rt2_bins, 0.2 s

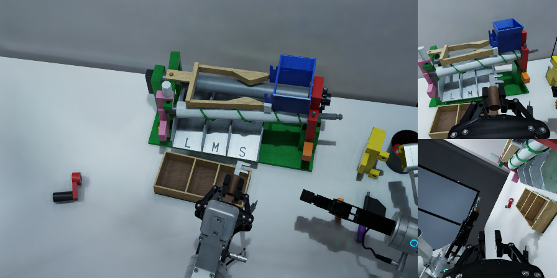R 523 -113 141, 21 98 7, 45 -3 -89, 14. L 510 10 170, 99 -13 -11, -13 -99 -2, 15. Camera 103 -15 1043, 48 8 -87, 15 -99 0

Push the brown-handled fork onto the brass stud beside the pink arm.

0 136 146 136 127 155 131 202 128 128 128 128 128 128 255
